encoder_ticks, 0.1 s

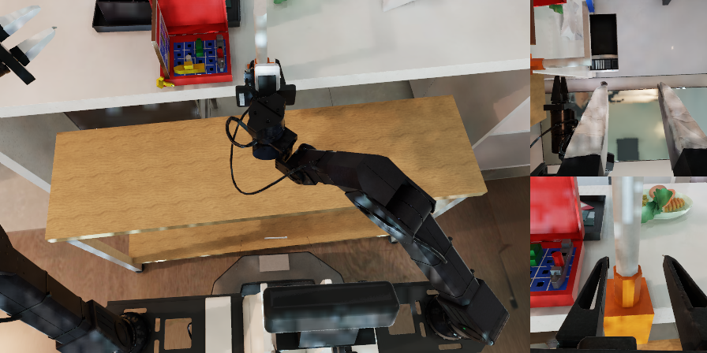R joints 48 142 -93 -46 -48 2, 493 25 101, 100 -2 0, -2 -100 0, 45. L joints 25 116 -86 -26 -73 -89, 457 368 269, 66 -75 2, -2 1 100, 37. Camera 6 55 705, 38 -3 -93, -6 -100 0
2590,3666,986,1523,1496,2073,45,2328,3372,1068,1756,1222,1038,37

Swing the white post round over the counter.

2600,3650,1022,1501,1486,2072,46,2328,3372,1068,1756,1222,1038,38
